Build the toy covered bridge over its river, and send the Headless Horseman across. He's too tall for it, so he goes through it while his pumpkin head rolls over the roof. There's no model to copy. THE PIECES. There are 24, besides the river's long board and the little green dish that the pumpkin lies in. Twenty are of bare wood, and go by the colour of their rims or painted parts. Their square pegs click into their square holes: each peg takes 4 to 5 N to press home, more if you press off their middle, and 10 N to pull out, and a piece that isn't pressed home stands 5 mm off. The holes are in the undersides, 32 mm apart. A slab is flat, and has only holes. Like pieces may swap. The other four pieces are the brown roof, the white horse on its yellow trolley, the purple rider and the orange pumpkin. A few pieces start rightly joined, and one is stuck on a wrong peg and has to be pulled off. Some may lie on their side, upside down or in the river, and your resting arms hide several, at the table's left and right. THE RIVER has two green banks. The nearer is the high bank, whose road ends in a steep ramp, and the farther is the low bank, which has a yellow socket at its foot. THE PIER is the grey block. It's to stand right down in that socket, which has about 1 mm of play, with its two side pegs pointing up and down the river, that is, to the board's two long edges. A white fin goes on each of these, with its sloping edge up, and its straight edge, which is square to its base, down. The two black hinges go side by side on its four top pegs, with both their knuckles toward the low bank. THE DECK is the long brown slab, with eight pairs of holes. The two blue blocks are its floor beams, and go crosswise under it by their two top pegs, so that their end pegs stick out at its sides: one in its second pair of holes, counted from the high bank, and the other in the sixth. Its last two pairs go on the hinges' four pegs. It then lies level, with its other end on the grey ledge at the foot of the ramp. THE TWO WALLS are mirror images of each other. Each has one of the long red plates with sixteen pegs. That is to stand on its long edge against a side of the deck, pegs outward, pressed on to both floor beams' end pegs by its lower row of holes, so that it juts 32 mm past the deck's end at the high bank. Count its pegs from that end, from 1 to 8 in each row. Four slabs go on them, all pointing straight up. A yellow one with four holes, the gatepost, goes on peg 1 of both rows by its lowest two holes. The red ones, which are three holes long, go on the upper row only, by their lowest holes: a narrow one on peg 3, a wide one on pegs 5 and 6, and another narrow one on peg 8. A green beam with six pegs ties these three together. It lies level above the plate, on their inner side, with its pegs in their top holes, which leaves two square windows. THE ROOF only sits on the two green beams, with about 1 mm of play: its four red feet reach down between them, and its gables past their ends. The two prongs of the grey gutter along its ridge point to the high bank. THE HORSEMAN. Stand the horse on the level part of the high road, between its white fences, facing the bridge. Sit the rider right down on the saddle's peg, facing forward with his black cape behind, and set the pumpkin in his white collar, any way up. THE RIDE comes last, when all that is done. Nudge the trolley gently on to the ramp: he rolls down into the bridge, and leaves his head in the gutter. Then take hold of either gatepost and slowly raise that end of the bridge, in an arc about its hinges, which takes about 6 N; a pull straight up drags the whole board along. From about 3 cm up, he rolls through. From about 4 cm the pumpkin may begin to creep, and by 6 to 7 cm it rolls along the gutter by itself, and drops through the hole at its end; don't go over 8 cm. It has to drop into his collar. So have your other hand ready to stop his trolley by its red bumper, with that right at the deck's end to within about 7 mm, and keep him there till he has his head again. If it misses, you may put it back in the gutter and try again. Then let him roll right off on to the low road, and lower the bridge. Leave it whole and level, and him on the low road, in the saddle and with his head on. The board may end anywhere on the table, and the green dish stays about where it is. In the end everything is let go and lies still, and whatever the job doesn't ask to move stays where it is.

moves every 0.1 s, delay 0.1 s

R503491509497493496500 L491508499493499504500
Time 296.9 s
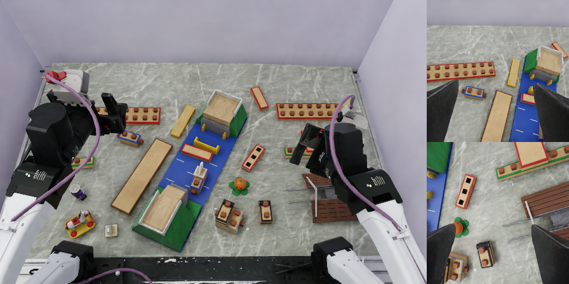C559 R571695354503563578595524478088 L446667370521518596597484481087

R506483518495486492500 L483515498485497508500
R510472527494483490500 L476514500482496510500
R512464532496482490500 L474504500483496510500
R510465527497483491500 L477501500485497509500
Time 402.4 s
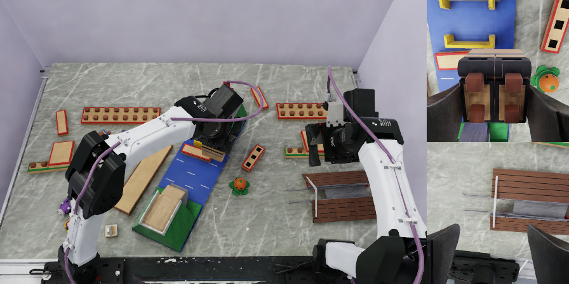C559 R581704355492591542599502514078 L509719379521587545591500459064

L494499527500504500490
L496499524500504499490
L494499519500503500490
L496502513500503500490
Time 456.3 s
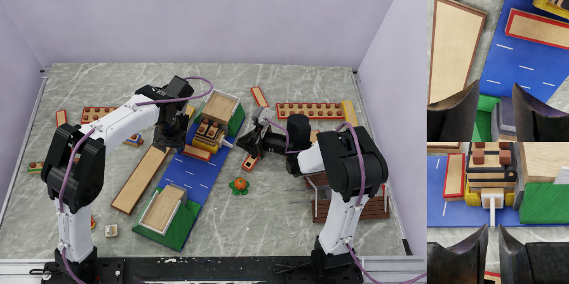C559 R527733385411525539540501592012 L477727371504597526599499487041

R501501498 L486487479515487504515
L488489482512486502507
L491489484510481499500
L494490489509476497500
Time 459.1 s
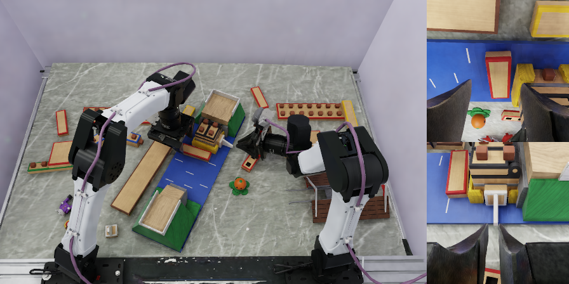C559 R527733385411525538539501592012 L486736382500600503538497593056

L501500505499497499500
L501498504499497499500
L500496502499497500500
L500495502
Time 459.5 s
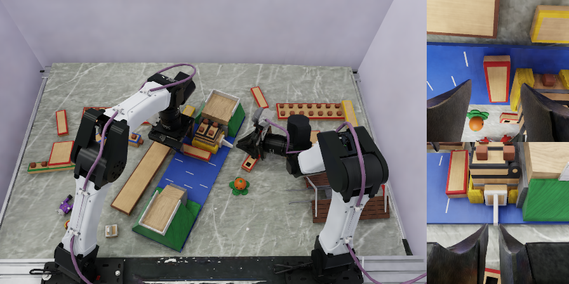C559 R527733385411525538539501592012 L487738383500600502537498593056

L500495501
L500496500
L499497499
L499498499
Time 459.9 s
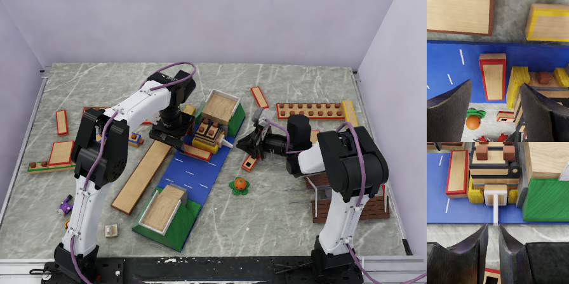C559 R527733385411525538539501592012 L487737384501600503535497593056

L499499498
L498500498
L499501499
hold
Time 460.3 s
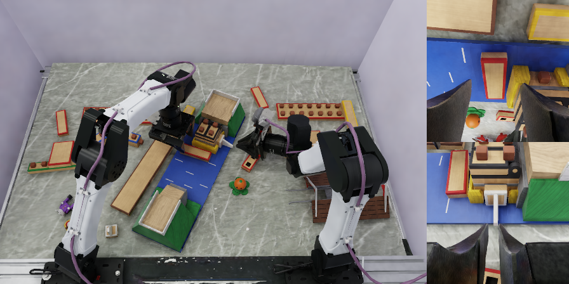C559 R527733385411525538539501592012 L487736384500600502535498594056

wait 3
L498503500
L495506500
L496511500
L496515499
L499516499
L500513499
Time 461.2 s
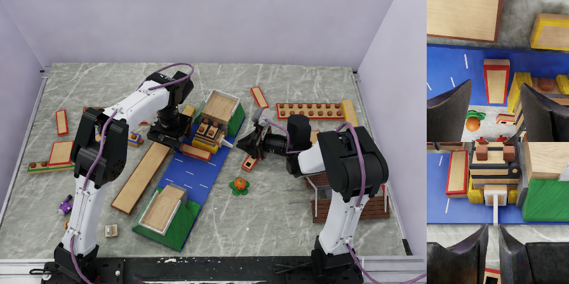C559 R527733385411525538539501592012 L486739383500600501534499594056

L501512499
L500513499
L501514499
L500515499
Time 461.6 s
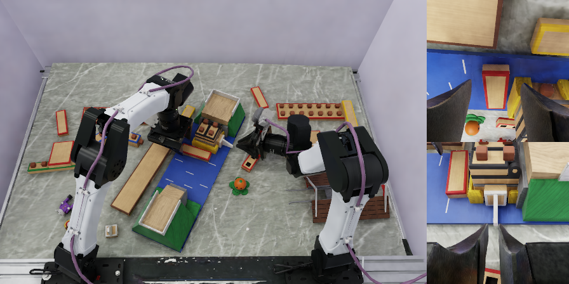C559 R527733385411525538539501592012 L486741384500600502533498594056

L500513498
L500510498
L500507498
L500506498
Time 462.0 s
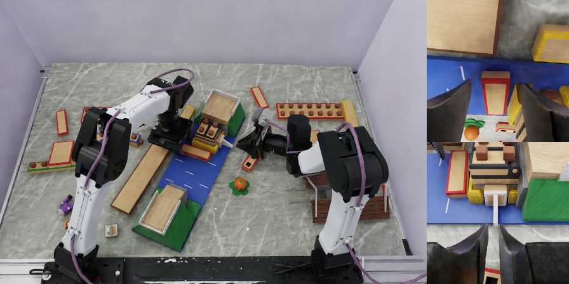C559 R527733385411525538539501592012 L486743384500600502533498594056

L500506498
L500506497
L500504498
L500502499
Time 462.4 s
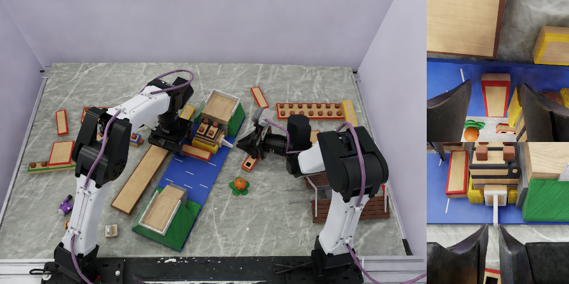C559 R527733385411525538539501592012 L485744383500600501533499594056

hold
hold
hold
L500500499500500500460
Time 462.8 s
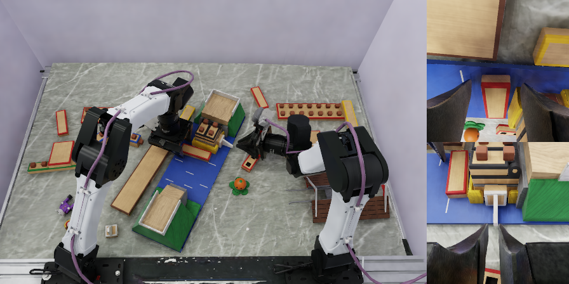C559 R527733385411525538539501592012 L486744384500600502534498594056

L500500499500500500460
L500500499500500500460
L500499500500500500469
L500499500500500500469
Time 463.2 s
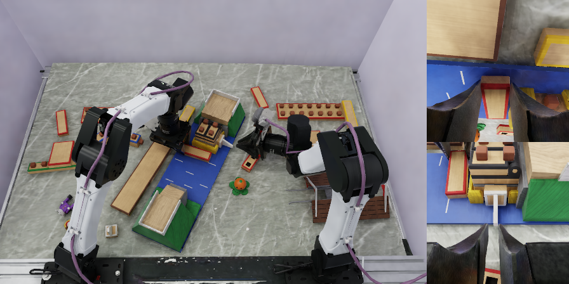C559 R527733385411525538539501592012 L486744383500600502534498594031

L499499500500500500469
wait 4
L499490498499501501490
L498482496
L490475496500507500490
L483469498503511499490
L472469498505516498490
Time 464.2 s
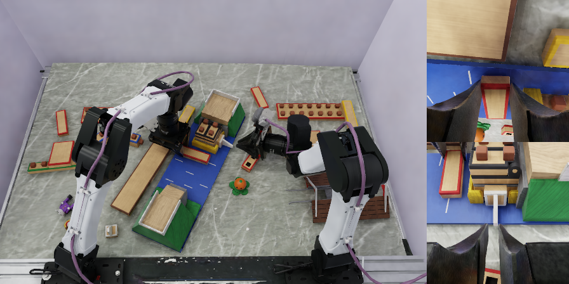C559 R527733385411525538539501592012 L484744381499600498538502592031

L462469496506519498490
L462474495505518498490
L463480495505518498490
L464485494505519498490
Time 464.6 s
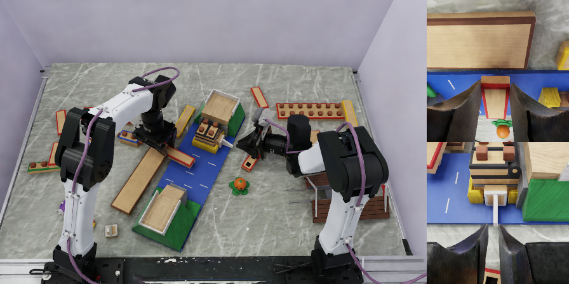C559 R527733385411525538539501592012 L471739378499600498551502586031

L461486492505520499490
L471484497505516498490
L471483499506516498490
L469485497506516498490
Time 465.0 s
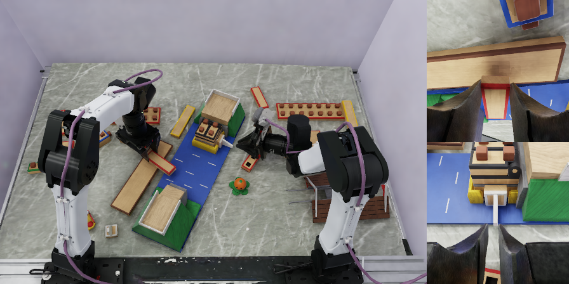C559 R527733385411525538539501592012 L459738375499600498563502577031

L461487492505517499490
L470487496505513499490
L470486499506514498490
L469488498506516498490
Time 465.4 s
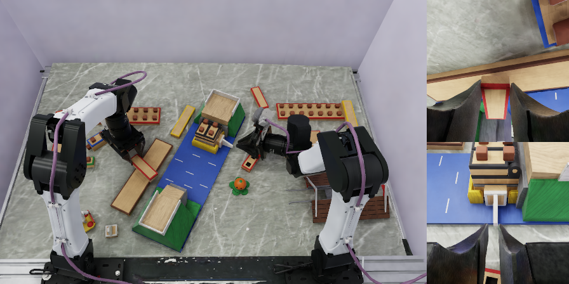C559 R527733385411525538539501592012 L448738371500600497572502569031

L463489493505517499490
L458488493505518499490
L456488494505518499490
L459489495505519499490
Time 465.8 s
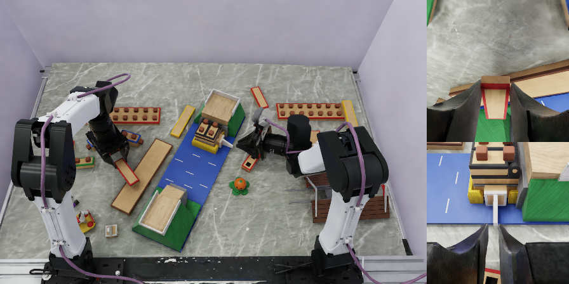C559 R527733385411525538539501592012 L436737367500600497581502558031

L460491493505519500490
L459491493505520500490
L461491493505519500490
L459491495506519500490
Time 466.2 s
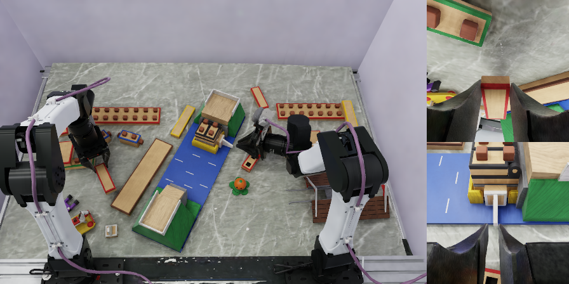C559 R527733385411525538539501592012 L423737362501600496589501545031

L458492494505519500490
L461492495505518500490
L460493495505518500490
L459494494505518500490
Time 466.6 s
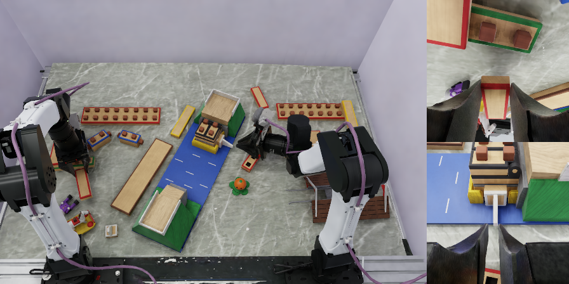C559 R527733385411525538539501592012 L410737359501600496595500532031

L465494495505516501490
L463494495505516501490
L462495495505517501490
L468495498505515501490
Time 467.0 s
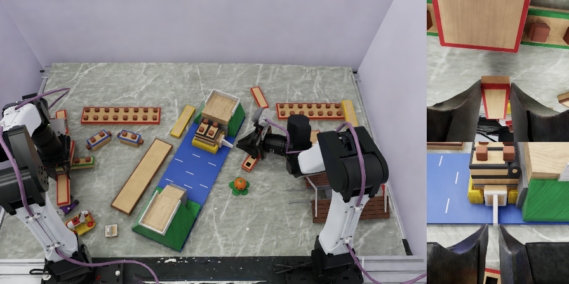C559 R527733385411525538539501592012 L399738355502600496598499519031

L467496499505514502490
L469498501505513502490
L470499502505512502490
L474499503505510502490
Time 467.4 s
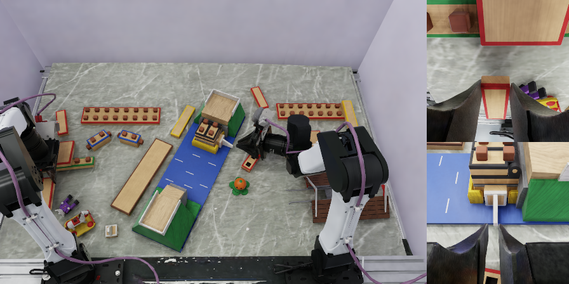C559 R527733385411525538539501592012 L389738353501600498600499508031

L479503503504506501490
L485507503503504501490
L490509503
L493511502501501500490
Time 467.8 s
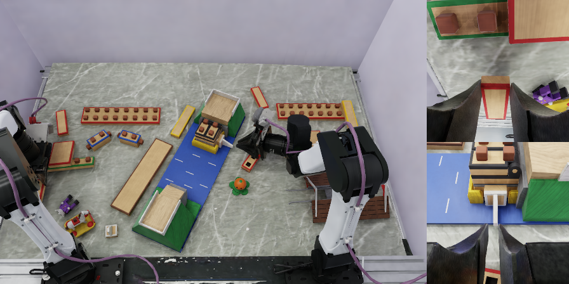C559 R527733385411525538539501592012 L384739352500600500600500504031

L494511502
L494510502
L493510501
L494508501501499500490
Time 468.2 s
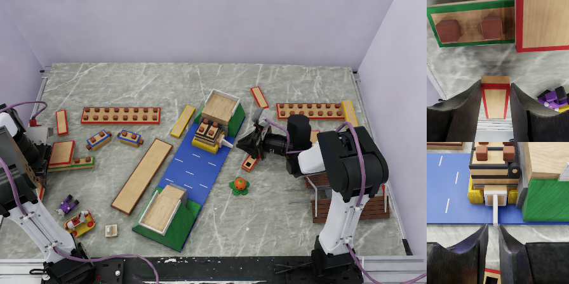C559 R527733385411525538539501592012 L383742351501600499600499503031

L495506502
L497504503
L497502503
L498502503
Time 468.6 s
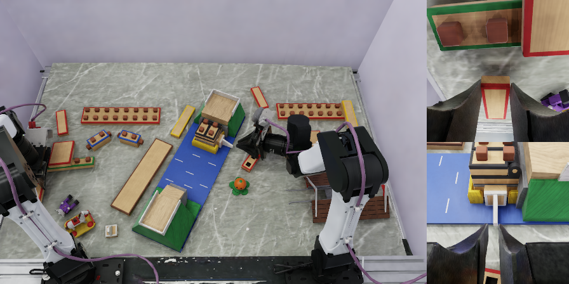C559 R527733385411525538539501592012 L383743351501600499600499503031

L498501503
L499501502
hold
hold
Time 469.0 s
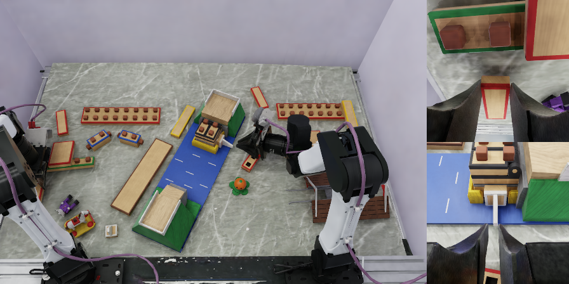C559 R527733385411525538539501592012 L382744351500600499600500504031

hold
L500503502
L500508502
L500509501
L500510500
L501506499
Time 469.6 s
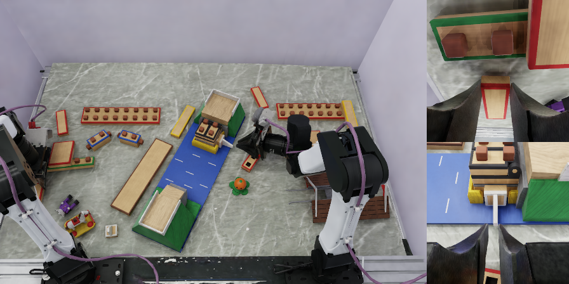C559 R527733385411525538539501592012 L382746352500600500600500504031

L501504499
L501502499500500500515
L502502499500500499515
L502502498500500499515
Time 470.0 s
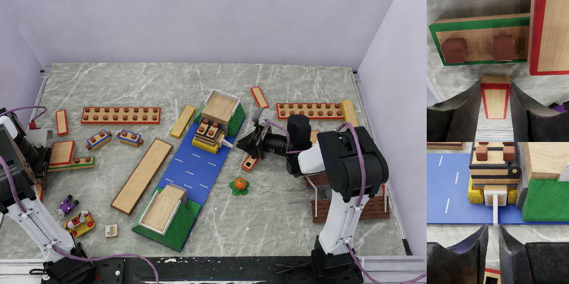C559 R527733385411525538539501592012 L382746352500600500600500504044

L502502498
L502501498
hold
hold
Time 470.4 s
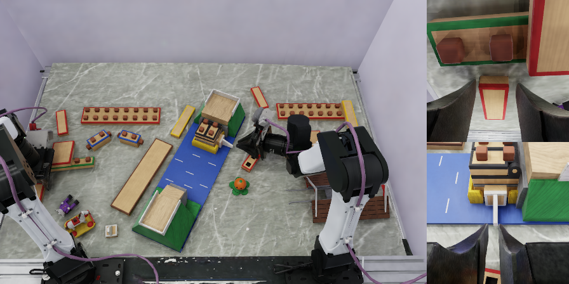C559 R527733385411525538539501592012 L382747352501600500600499504046

L503487496498500499500
L506475492496499498500
L508462496499500499500
L508450505502500501500
L520455513507502504500
L532466517510504504500
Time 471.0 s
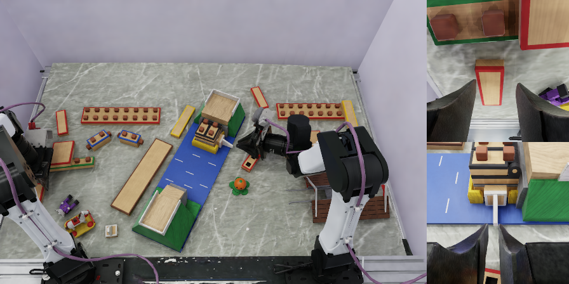C559 R527733385411525538539501592012 L384739351502600499600498504046

L544480516509506504500
L550490510507506502540
L547494510507505501540
L546493511509504501529
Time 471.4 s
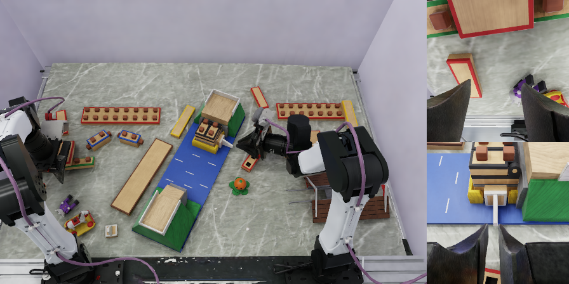C559 R527733385411525538539501592012 L398736353501600503600500493084

L532491512508502501500
L533490512509502501500
L536491513509503501500
L545492511509505500500
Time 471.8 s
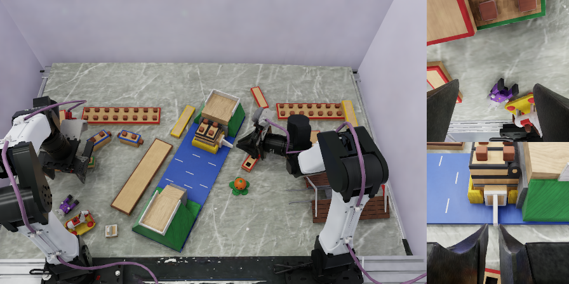C559 R527733385411525538539501592012 L409736355501600507599500487086

L535492510508504500500
L534491511508503500500
L535492511508502499500
L544492511509505499500
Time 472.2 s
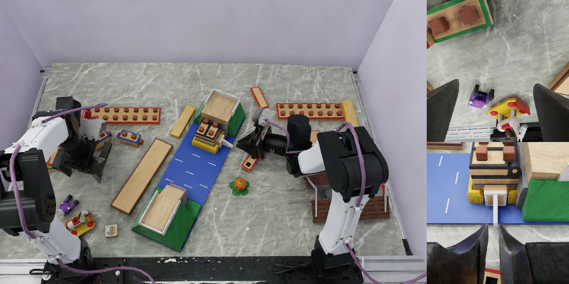C559 R527733385411525538539501592012 L420736357502599511598500480086

L536492510508504499500
L536491511509503498500
L537491512509503498500
L545492512509505497500
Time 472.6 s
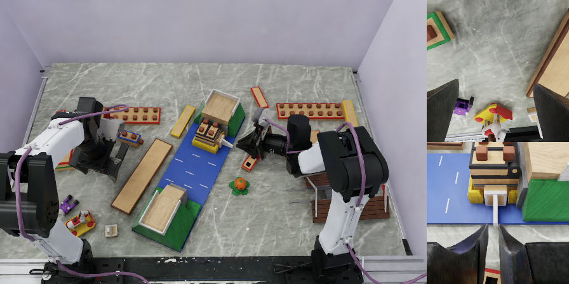C559 R527733385411525538539501592012 L431736358504599514596500472086

L537492510508504498500
L535492511508503497500
L533491512508503497500
L536491512508504496500
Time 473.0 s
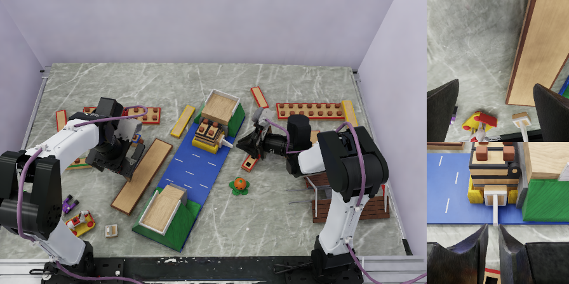C559 R527733385411525538539501592012 L442736359507598517593499465086

L535492512508504496500
L528492513507502496500
L523495513506501497500
L520498511505501498500
